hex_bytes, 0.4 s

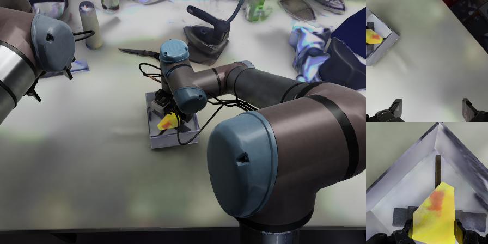R -15 821 544, 0 100 0, -81 0 58, 64. L -312 549 448, -1 100 0, -64 0 -77, 87. Camera 856, 1 84 54, 100 -2 0

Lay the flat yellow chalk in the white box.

8027F88298027FF8152D680080080080080080000D
